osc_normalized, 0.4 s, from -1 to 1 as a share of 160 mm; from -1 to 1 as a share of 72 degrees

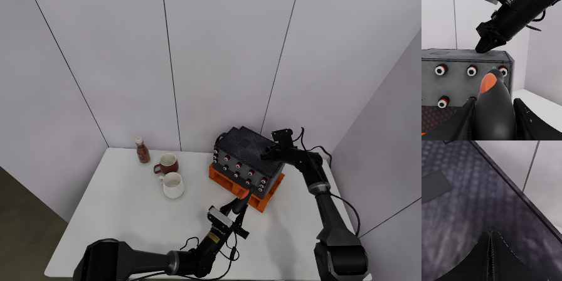R 492 -209 265, 71 30 -64, 39 -92 -1, 0. L 263 -91 237, 82 -57 8, -58 -82 4, 32. Camera -66 8 901, 68 2 -74, 6 -100 3

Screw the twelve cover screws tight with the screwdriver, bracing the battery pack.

[0.000, -0.001, 0.001, 0.000, 0.000, 0.000, 1.00, 0.001, 0.002, 0.000, -0.499, 0.365, -0.046, 1.00]
